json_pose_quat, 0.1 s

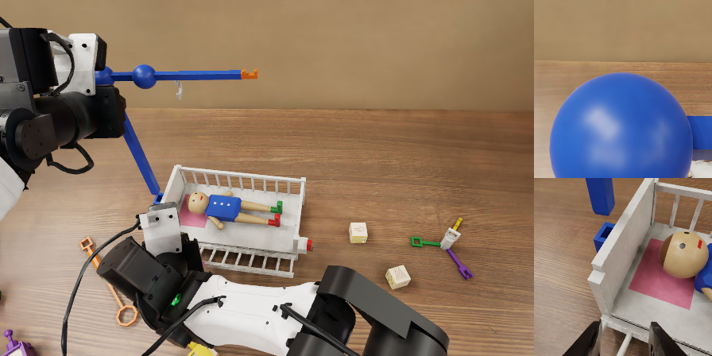R 328 206 101, 82 27 -50, 28 -96 -5, 26. L 436 263 314, 83 -5 -55, -3 -100 5, 14. Camera 7 -5 703, 60 6 -80, 5 -100 -4
{"right": {"position": [0.328, 0.206, 0.101], "rotation": [0.091, -0.858, -0.113, -0.492], "gripper": 0.026}, "left": {"position": [0.436, 0.263, 0.314], "rotation": [0.031, 0.881, 0.000, 0.471], "gripper": 0.014}}

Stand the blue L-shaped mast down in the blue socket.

{"right": {"position": [0.329, 0.215, 0.095], "rotation": [0.080, -0.851, -0.120, -0.504]}, "left": {"position": [0.428, 0.255, 0.309], "rotation": [0.028, 0.872, -0.040, 0.487], "gripper": 0.000}}
